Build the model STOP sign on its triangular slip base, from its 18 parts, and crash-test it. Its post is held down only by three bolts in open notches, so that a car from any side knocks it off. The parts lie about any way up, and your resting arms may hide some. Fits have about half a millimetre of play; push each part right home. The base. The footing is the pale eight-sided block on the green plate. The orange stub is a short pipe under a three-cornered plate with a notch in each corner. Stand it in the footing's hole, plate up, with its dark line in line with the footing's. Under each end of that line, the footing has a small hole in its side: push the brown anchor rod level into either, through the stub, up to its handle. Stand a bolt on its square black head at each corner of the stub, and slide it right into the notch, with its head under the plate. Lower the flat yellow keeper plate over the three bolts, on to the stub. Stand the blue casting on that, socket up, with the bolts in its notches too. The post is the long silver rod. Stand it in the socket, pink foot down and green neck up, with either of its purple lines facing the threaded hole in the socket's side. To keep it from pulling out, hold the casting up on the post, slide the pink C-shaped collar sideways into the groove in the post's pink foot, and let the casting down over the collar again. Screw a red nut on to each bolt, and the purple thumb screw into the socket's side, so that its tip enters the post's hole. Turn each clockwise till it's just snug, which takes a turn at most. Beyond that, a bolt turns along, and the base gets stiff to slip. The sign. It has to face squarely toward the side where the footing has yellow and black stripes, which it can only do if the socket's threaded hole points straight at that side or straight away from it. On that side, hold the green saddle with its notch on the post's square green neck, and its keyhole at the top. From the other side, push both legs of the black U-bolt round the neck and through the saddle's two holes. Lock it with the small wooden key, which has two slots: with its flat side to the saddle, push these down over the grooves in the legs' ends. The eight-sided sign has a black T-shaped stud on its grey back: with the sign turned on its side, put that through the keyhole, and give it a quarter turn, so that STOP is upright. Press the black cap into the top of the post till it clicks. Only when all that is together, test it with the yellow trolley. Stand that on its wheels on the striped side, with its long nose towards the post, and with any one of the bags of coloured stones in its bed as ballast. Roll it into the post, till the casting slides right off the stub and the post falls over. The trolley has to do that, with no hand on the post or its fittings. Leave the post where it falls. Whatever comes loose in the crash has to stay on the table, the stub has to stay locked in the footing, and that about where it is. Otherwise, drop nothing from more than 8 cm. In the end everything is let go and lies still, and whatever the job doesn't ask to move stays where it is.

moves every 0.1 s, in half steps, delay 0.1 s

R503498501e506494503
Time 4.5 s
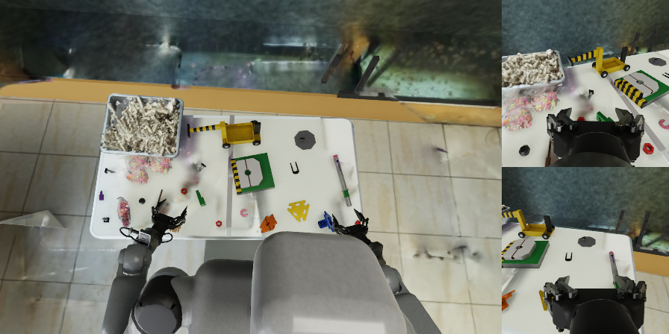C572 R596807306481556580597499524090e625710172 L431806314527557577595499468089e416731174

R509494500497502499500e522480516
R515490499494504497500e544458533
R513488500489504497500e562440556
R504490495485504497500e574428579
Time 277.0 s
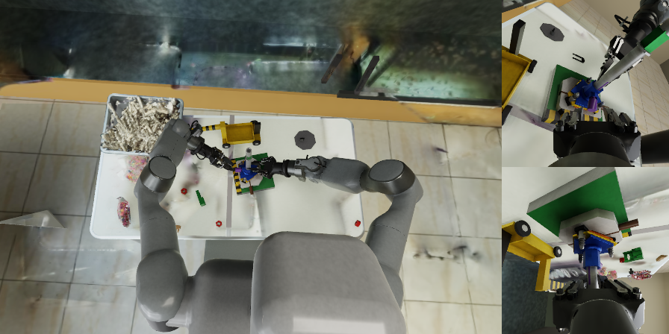C572 R499819353416549521476500403022e603707304 L486825356576559471515441420042e432724308

L516512492
L511510494
L509506500
L511506499
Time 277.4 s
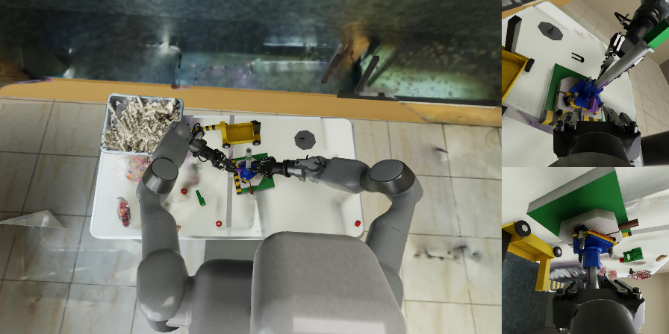C572 R499819353416549521476500403022e603707304 L488827354576558471514441420042e433726308

L514506497
L512506498501498497500
L508504498
L504504498500500500460
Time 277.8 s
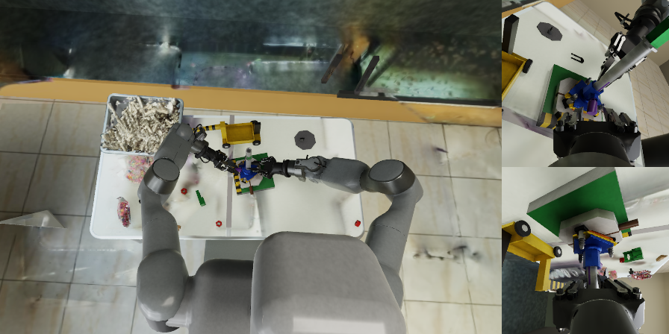C572 R499819353416549521476500403022e603707304 L490828354577557471514441420042e434726307

L502500504500500500460
L502498504500500500469
L501498502500500500482
L501498502502500499482
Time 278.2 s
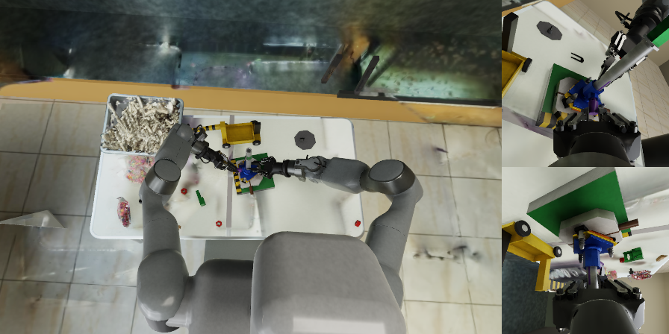C572 R499819353416549521476500403022e603707304 L490829353577557471514441421019e434727307

L501498502502500499482
hold
hold
hold
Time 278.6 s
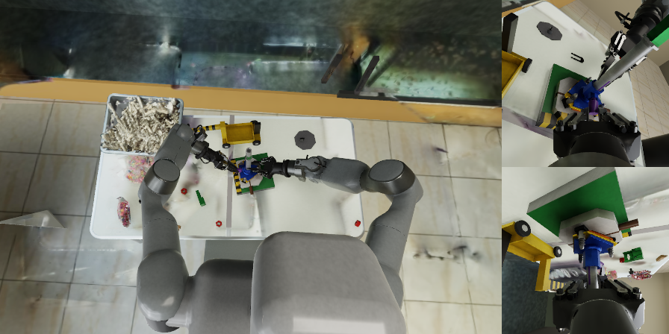C572 R499819353416549521476500403022e603707304 L490828353577557471514441420019e433726307

hold
L499496503499504507490
L498494505497510515490
L498496505516508514490
L499500507539502509490
R498502496 L501498497546500506490
